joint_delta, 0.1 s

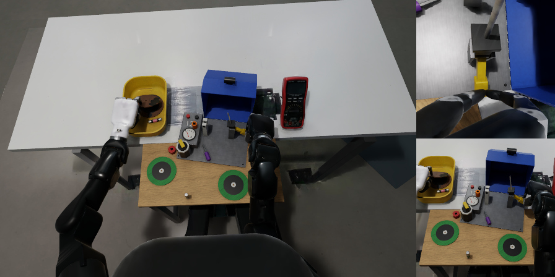R joints -42 11 -15 2 -101 11 55, 531 -115 56, 25 29 -92, 95 -24 18, 0, tips -6 97 165, -6 127 173, -16 96 119, -34 97 119, -51 98 109. L joints -51 34 -48 45 39 7 30, 653 259 57, 72 -16 -67, 66 -13 74, 2, tips -13 102 167, -14 135 174, 1 103 121, 22 107 121, 38 109 117. Camera 154 -11 853, 40 3 -91, -2 -100 -5

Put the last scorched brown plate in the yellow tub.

R499500499506500501504500t500500500i500500500 L498497501500501507502498t500500500
